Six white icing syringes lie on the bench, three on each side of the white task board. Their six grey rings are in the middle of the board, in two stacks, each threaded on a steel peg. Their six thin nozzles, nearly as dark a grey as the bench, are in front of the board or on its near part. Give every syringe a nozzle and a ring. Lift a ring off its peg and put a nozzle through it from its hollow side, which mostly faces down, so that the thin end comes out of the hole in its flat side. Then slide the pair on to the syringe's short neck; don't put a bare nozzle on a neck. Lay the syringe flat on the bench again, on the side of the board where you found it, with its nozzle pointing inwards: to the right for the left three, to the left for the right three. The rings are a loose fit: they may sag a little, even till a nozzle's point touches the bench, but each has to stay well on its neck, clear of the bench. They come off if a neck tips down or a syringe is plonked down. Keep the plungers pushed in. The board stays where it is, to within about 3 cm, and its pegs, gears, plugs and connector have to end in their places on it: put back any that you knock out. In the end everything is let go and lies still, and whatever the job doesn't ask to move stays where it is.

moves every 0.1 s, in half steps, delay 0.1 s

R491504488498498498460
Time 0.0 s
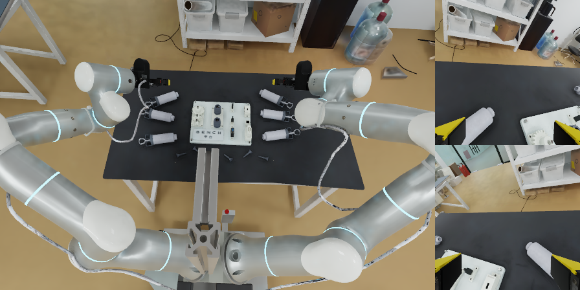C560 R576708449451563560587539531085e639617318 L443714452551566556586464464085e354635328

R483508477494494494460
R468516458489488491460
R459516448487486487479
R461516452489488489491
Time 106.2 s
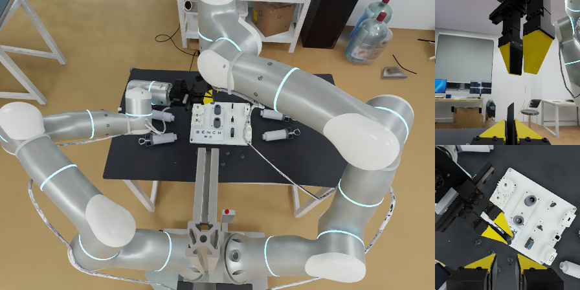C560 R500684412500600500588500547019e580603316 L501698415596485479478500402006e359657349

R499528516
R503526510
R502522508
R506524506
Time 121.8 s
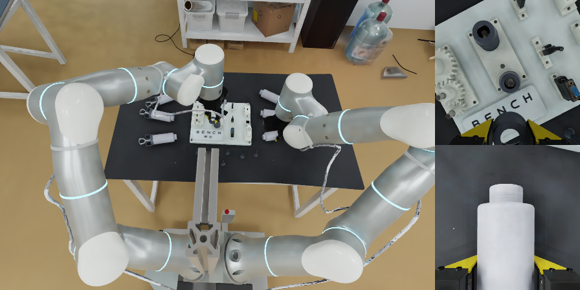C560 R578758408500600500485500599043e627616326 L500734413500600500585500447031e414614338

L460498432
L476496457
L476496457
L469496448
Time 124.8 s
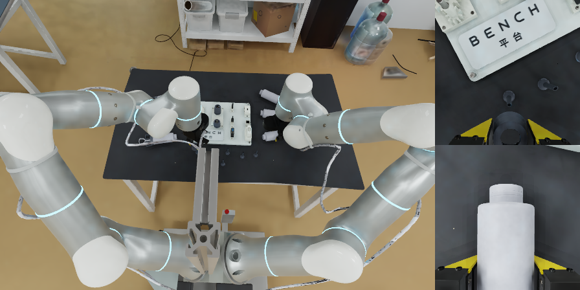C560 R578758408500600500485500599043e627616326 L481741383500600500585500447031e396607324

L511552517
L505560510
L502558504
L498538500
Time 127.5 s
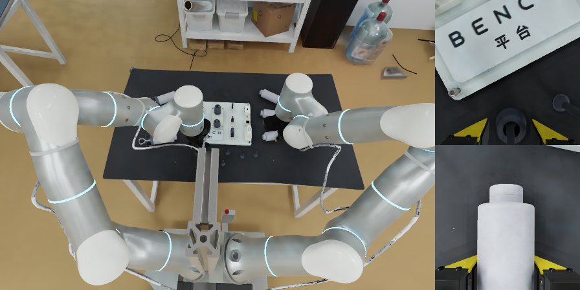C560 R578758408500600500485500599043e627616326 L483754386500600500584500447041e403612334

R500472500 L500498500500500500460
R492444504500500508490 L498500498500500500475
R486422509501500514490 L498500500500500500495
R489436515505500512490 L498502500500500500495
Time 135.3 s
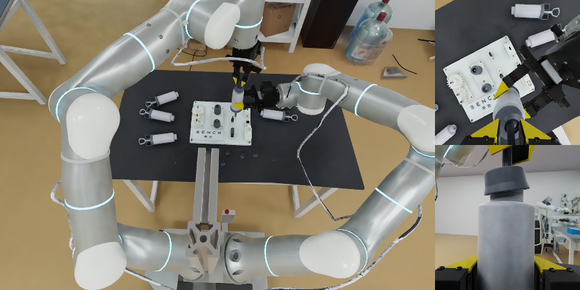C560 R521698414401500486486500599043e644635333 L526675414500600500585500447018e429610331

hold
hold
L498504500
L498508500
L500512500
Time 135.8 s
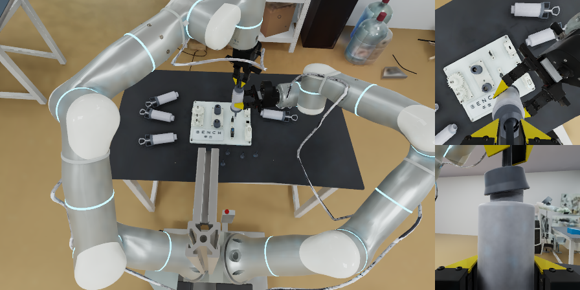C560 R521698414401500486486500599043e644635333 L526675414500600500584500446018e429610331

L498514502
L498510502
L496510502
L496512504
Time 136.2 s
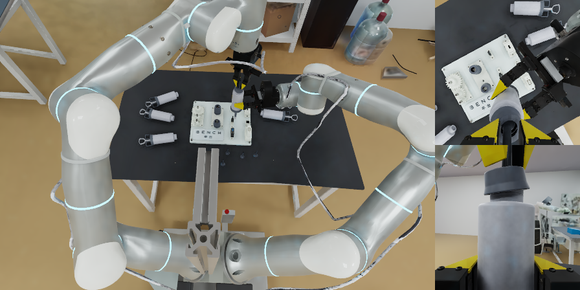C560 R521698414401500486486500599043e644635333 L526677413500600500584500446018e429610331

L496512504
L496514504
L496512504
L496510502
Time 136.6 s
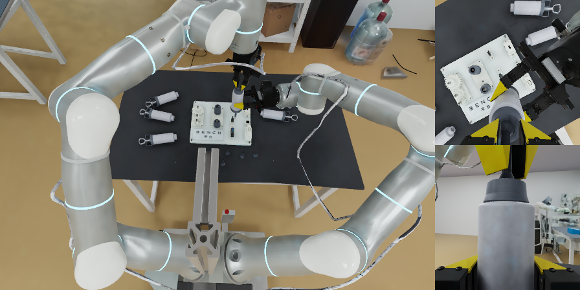C560 R521698414401500486486500599043e644635333 L526679413500600500584500446018e429610332

L496506502
L496502502
L496502502
hold
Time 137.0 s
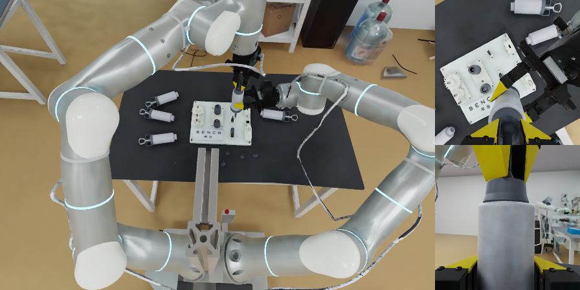C560 R521698414401500486486500599043e644635333 L526680413500600500584500446018e429610332

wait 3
L500484502
L500468502
L507442514
L513424521
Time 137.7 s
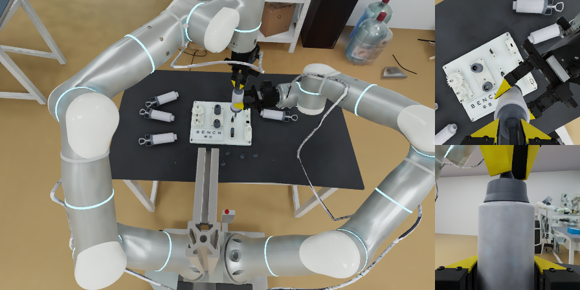C560 R521698414401500486486500599043e644635333 L524677414499600498585500447018e429610332

L517432521
R510504499500502496490 L500450528
R522508497501502490490 L480464535
R547518489503502478490 L466494538502498498530
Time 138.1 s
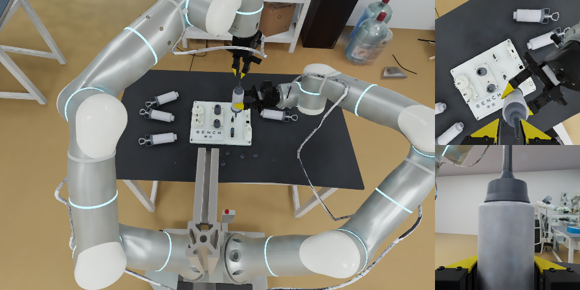C560 R522699414401502487487500599043e645634332 L524667418499600499584500446018e432611333

R565522486502504470490 L460522536502498498530
R546510490503504482490 L469528516500500500517
R545512488503504482490 L481536511
R559526483502504472490 L491544511
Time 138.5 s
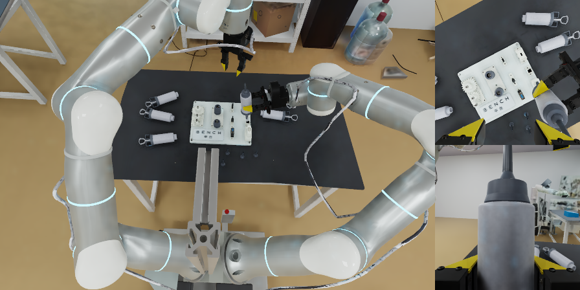C560 R531702412402518489489500599043e647629324 L518670424500600501585500447048e429612334

R555516487503504476490 L492542508
R553514485503504476490 L490546509
R563524483502504472490 L493548514
R553518483503502478490 L491544511
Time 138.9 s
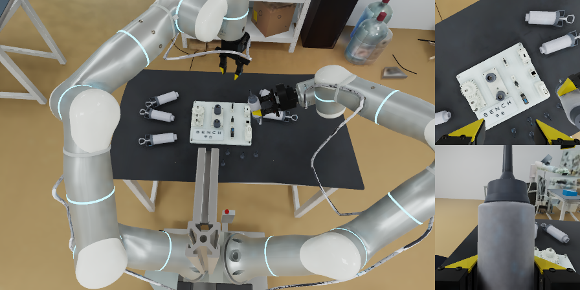C560 R543707410407537492491500600043e649625317 L517678427501600501585500447048e427613336

R553516483503504476490 L489548511
R563524483502504470490 L493550512
R551516483503502478490 L492544508
R551520483501504478490 L490548509
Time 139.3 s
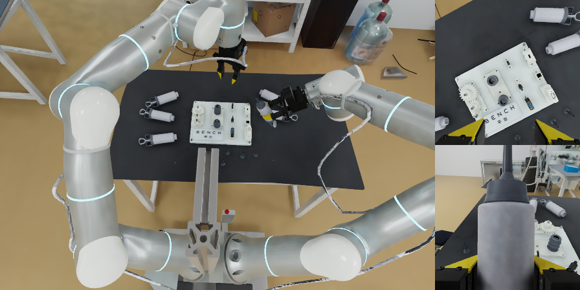C560 R554711407416553495493500600043e652621309 L515686429501600501585500447048e426614338

R563530483500506470490 L493552512
R549524483501504476490 L492548508
R543532480501502478490 L493550510
R551546479500504472490 L493552514
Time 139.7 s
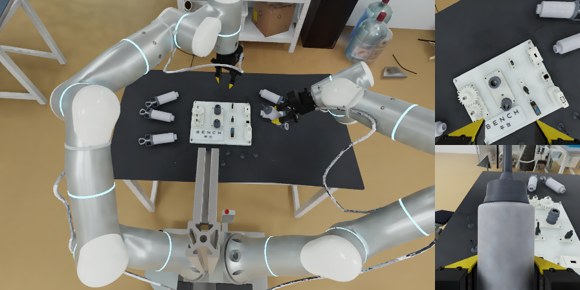C560 R565716405427568498497500600043e654620303 L513695432500600501585500447048e425616341

R539538480499502478490 L493546510
R537542476499502476490 L490550509
R545552480500504470490 L495552512
R535546476499502478490 L494546508
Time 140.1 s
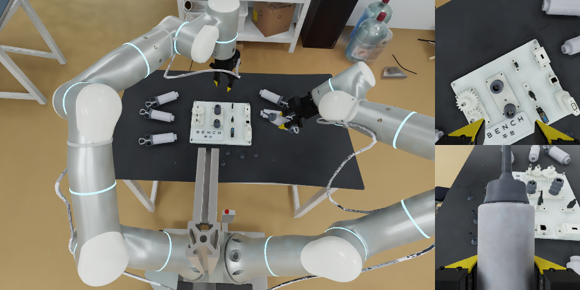C560 R574724403441581500499499600043e654619300 L512704435501600501585500447048e424619344

R537550474497502478490 L492550508
R547552479498504472490 L493550512
R537546478499502476490 L493546510
R537550476497502476490 L491550511
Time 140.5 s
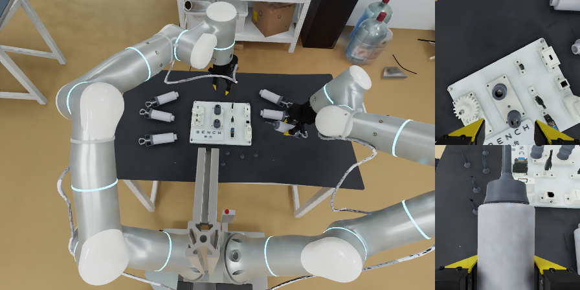C560 R582733400457590501501499600043e655619299 L510712438501600501585500447048e424622347

R545556478498504470490 L493554514
R535548480497502478490 L494546508
R527554477495502478490 L492552508
R529556486498502472490 L495552512
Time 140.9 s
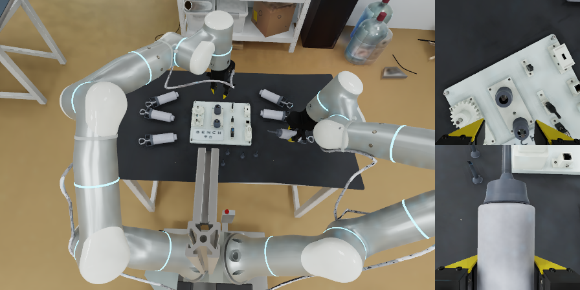C560 R589741397473596502504499600043e654618300 L509721440500600501585500447048e424625350

R517548485497498478490 L494544508
R511546485495500484490 L494542504
R510540495497500484490e488504529 L498534506
R508538492497500484490e489506527 L498534502
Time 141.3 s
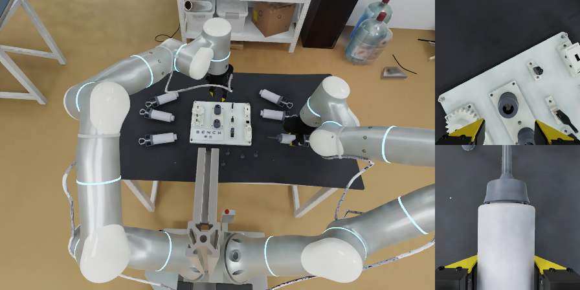C560 R593749396488599501504499600043e651618305 L507729442500600501585500447048e424628352

R506528492497500488490 L500526500
R504524494498500492490 L502520500
R506522496 L502514500
R506522496498500496490 L502512500
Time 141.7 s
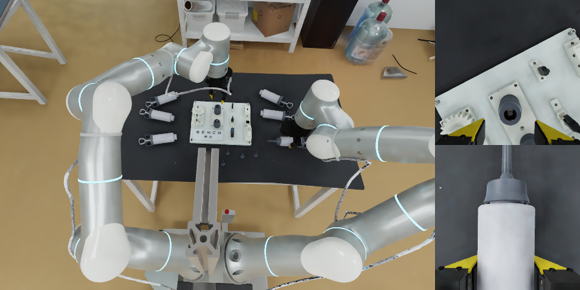C560 R593754396495600501504500600043e649619309 L507734443500600500585500447048e424630354

R506518496498500494490 L502510498
R504514496 L502508498
R504514496 L502504498
R502514498
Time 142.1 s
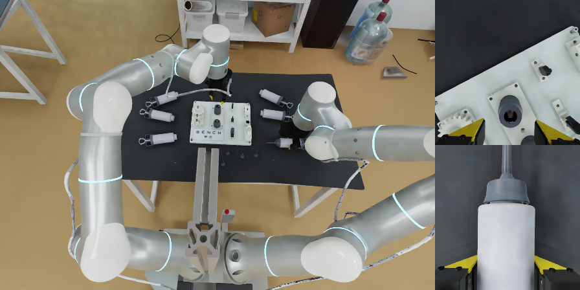C560 R594756396498600500504500600043e648619311 L507735443500600500585500447048e424631354

R502512496
R504510496500502498490
R504508498
R504508496
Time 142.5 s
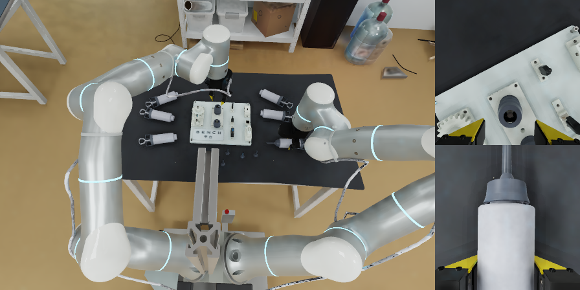C560 R594758396499600500504500600043e647619312 L507735442500600500585500447048e425631354

R502506496
R502506496
R502506496e508506500
R502504496e508506500
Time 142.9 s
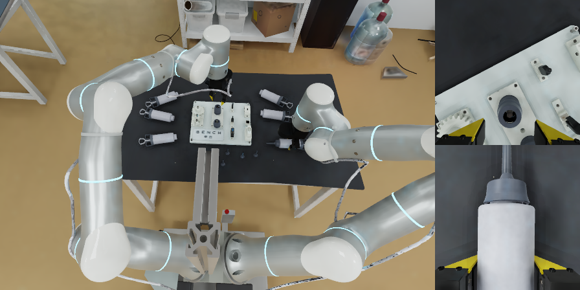C560 R594758396499600501504499600043e647619312 L507736442500600500585500447048e425631354

R504504496
R504504496
R504504496
R504504496
R504504496498500498516 L502508500
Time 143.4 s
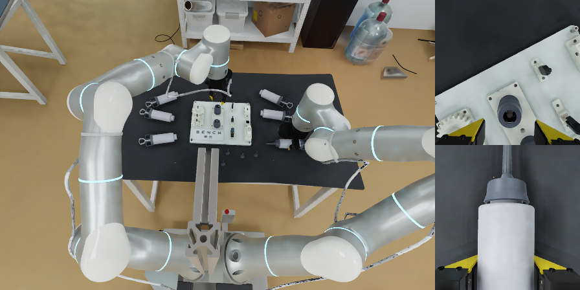C560 R594758396499600501504499600043e648620312 L507736442500600500585500447048e425631354

R504504496498500498516 L502518500
R502490498500500500511 L500536498
R500474500 L496550496
R496446506 L494552494
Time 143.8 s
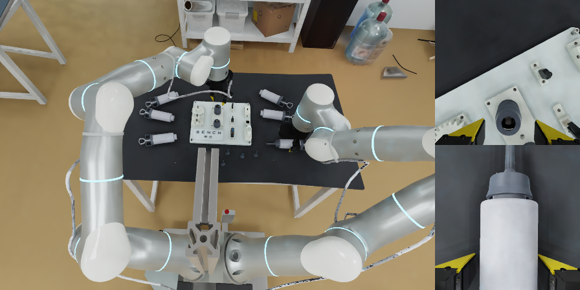C560 R595758395499600499505501600057e649619311 L508739443501600502584500446048e425632355

R491424513 L494546494
R489434519 L496530496
R484438535504502502500 L496520494
R484440541 L498512496
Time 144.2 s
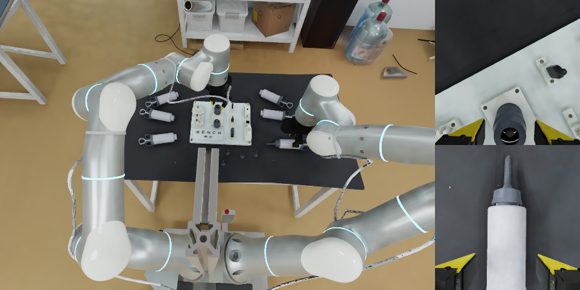C560 R594748395499600499505501600057e650618306 L507745443500600501584500446048e426635357

R481438551504502500500 L498510498
R473452562506502498500 L498508498498498500472
R472468570504504498500 L498506498498498500472
R470474574502504498500 L498504500500498500484
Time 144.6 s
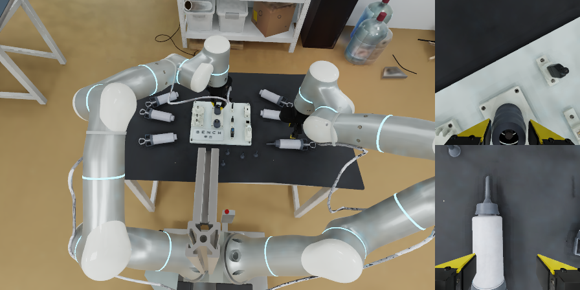C560 R591739404499600499508501600057e646616308 L507746442500600500584500446034e426635357

R470480578502504500500 L498504500500500500489
R468484580502504500500 L498504498500500500489
R470490580502504498500 L498502498500500500489
R479494555 L498502498
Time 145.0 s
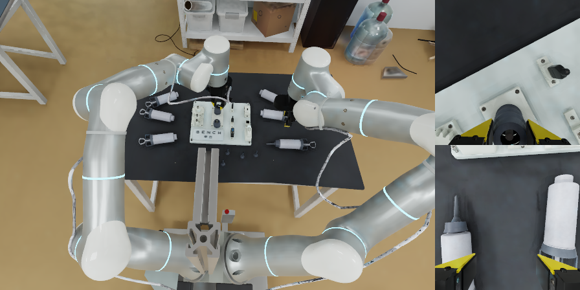C560 R586736418499600499512501599057e637616318 L507746443500600501585500447032e426635357

R479496553500504498500 L498492498
R477496561 L498480498
R472494576502504500500 L500470500
R475504565 L502446492
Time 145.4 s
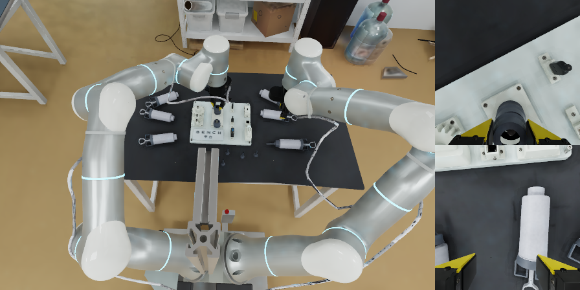C560 R582736429500600499514501599057e629617326 L506746442500600500585500447032e425634357

R479514555500504498500 L503426482
R488514533 L505438486
R491510517 L504456466
R496510506 L497476438
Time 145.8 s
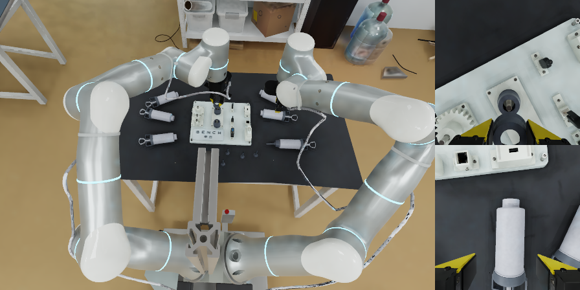C560 R579738437501600499517501599057e622620333 L506736439500600500585500447032e423629353

R496512502 L494480432
R498506502 L492484432
L490488428
L488492421
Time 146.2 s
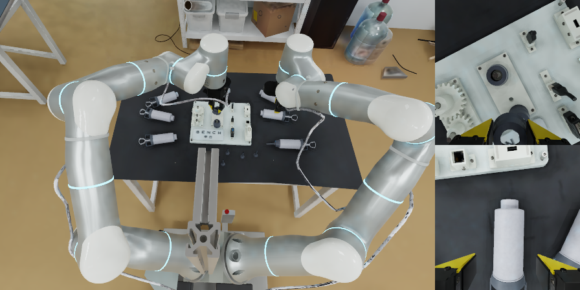C560 R579740438500600499517501599057e622620334 L504734427500600500585500447032e418622347

L493494444
L493494446
L491494436
L490492422
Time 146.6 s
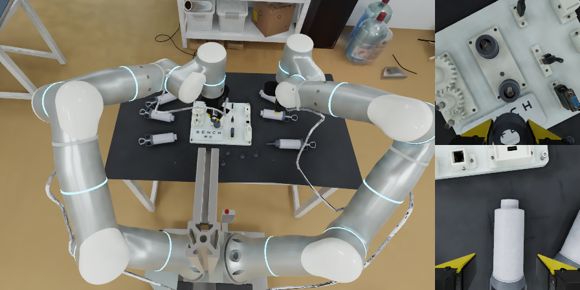C560 R579740438500600499517501599057e622621334 L502734415500600500585500447032e413617342

L493492444
L493492446
L491494438
L490494422
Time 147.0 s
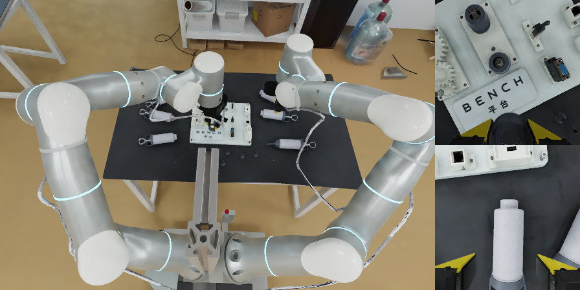C560 R579740438500600499517501599057e622621334 L500734403500600500585500447032e408613337

L495494444
L493494446
L493496444
L493496440
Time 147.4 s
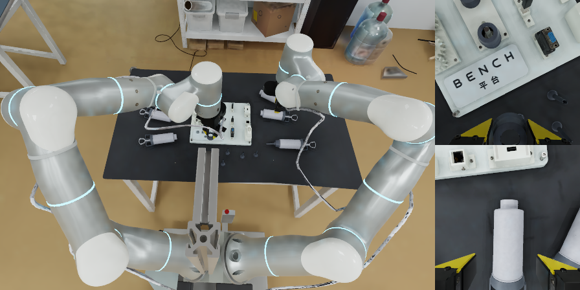C560 R579740438500600499517501599057e622621334 L498734392500600500585500447032e404610332

L495496450
L499494474
L499500480
L499504482
